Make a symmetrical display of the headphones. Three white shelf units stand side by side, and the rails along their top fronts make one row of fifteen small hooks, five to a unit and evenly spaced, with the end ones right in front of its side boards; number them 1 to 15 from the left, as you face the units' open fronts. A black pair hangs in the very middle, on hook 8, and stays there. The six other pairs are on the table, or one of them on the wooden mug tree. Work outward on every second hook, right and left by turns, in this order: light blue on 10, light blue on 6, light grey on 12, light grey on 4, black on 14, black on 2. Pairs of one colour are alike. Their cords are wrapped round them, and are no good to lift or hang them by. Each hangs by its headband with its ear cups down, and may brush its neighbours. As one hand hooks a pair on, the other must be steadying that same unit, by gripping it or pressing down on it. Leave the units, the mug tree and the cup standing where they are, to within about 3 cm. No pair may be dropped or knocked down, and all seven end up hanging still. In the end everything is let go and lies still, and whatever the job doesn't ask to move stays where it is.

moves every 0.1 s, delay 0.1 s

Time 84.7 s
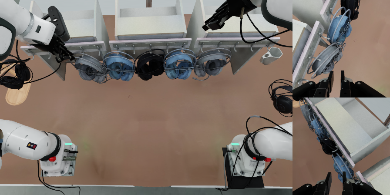C570 R558632370456588518548506588025e639595252 L422652351523596515543503410018e362604230

R575547464499495499500 L500500502
R575548464499495499500 L500499502
R576548465500494498500 L500499502
R577548466500494497500 L500499502
R576547467500494497500 L500500502
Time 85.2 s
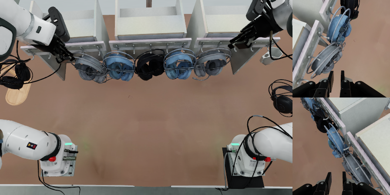C570 R585649364458590514548509587025e644600239 L422653351523596515543503410018e362604230

R575546467500494498500
R574546468500494498500
R573545469500494498500
R571545470500494498500
R571544474500494498500
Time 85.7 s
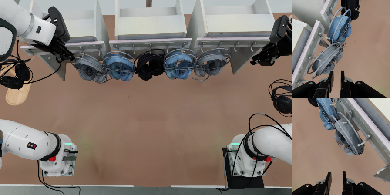C570 R620670356463592510547510588025e646605230 L422653351524596515544504410018e362604230

R570544477500494498500
R570543484499494497500
R571544492499495497500
R572546504498494495500
R574549511496494495500
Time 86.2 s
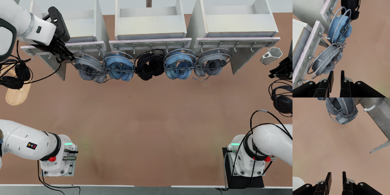C570 R649688350467594507547509588025e645604231 L422653351524596515544504410018e362604230

R575550519494494494500
R577549525492494493500
R578547531491493492500
R579546535491493491500e513479612
R578546539491492491500
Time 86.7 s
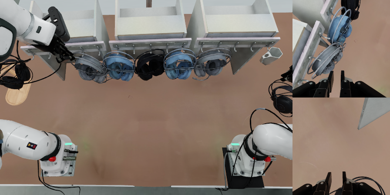C570 R677706355475597502547511588025e647595255 L422653351524596515544504410018e362604230

R577547541491492491500
R575546542491492492500
R573546544491493493500
R566542542492494494500
R560539539493494495500
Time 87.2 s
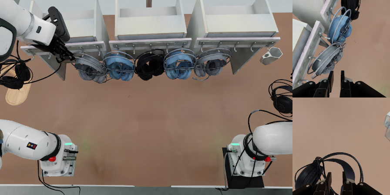C570 R706723367488599490545515588025e650595293 L422653351524596515544504410018e362604230

R544530531496495497500
R531521523498495499500
R515510516500496502500
R504502512502496503500
R497498509503497505500
